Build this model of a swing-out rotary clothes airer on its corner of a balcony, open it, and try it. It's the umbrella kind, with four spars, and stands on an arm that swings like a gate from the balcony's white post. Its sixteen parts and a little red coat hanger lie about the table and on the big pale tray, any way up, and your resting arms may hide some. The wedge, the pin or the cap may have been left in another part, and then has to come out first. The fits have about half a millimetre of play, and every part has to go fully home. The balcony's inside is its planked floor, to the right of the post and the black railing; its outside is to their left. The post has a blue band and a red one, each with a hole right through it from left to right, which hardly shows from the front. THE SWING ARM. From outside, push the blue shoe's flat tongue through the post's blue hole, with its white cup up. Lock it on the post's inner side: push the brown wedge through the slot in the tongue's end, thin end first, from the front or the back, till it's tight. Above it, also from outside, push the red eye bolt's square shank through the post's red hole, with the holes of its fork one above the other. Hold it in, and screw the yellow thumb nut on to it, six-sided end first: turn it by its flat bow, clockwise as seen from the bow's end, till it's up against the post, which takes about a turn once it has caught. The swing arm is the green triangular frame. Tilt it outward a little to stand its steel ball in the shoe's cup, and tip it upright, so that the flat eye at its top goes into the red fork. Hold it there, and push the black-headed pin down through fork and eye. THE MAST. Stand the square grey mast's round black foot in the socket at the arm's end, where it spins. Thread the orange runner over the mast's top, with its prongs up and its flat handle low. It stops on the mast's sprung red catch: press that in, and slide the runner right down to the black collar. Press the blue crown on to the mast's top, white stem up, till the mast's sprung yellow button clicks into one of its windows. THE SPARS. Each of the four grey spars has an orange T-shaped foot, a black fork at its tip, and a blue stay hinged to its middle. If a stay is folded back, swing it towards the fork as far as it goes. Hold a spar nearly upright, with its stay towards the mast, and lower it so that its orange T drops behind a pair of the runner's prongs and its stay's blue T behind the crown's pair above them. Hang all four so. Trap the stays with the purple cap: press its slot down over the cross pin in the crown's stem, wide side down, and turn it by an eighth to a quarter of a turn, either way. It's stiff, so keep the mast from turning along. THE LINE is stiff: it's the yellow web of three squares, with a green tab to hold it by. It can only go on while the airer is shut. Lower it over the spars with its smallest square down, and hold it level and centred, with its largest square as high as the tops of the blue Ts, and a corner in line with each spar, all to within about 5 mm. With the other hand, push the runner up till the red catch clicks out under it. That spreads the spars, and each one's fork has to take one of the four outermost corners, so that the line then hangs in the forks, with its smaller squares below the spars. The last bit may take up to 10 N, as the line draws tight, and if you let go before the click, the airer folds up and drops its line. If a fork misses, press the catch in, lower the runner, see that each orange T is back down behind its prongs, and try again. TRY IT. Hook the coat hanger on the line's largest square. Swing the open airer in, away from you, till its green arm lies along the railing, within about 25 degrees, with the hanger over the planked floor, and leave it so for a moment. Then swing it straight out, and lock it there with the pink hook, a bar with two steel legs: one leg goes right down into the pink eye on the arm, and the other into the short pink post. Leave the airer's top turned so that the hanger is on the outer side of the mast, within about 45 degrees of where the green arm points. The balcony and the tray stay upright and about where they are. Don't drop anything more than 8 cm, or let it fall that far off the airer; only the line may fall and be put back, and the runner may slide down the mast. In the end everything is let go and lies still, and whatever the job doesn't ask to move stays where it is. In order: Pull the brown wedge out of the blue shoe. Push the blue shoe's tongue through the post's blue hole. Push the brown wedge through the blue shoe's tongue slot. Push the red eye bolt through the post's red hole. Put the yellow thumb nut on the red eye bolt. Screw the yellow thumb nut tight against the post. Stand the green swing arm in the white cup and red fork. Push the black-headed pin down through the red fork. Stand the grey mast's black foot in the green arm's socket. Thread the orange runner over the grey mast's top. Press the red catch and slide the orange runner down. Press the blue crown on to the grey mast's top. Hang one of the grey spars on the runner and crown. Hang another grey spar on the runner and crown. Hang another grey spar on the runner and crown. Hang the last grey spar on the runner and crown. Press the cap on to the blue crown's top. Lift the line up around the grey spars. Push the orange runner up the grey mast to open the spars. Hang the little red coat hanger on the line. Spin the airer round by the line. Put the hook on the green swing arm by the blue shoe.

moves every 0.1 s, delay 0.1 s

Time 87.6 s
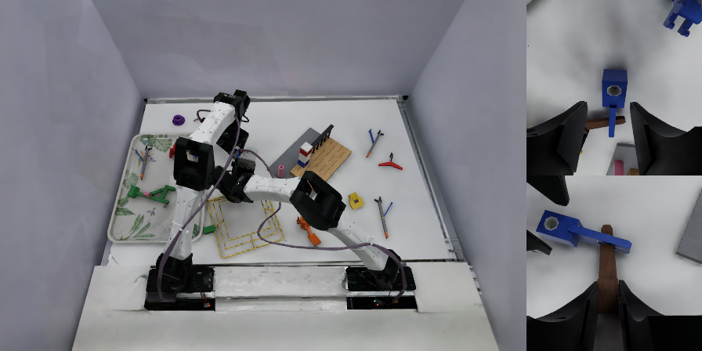C560 R486741396518543588597506477020 L476736413481598509551502586046

L500496501
hold
hold
L500502500
